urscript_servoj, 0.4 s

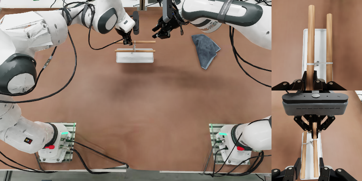R joints 13 10 22 -113 47 138 -85, 508 -60 314, 2 67 -74, 100 -4 -1, 40. L joints -24 22 -14 -101 -8 130 55, 519 74 216, -1 -26 -97, -100 -2 1, 15. Camera -54 27 1029, 32 2 -95, 1 -100 -1
servoj([0.2348, 0.1680, 0.3897, -1.9713, 0.8124, 2.4169, -1.4825]) # right
rq_move(141) # right
servoj([-0.4165, 0.3842, -0.2407, -1.7708, -0.1339, 2.2755, 0.9682]) # left
rq_move(211) # left

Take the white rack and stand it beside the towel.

servoj([0.2326, 0.2537, 0.4069, -1.9025, 0.8751, 2.4378, -1.5649]) # right
servoj([-0.4390, 0.4113, -0.2557, -1.6771, -0.1297, 2.2378, 0.9729]) # left
rq_move(255) # left
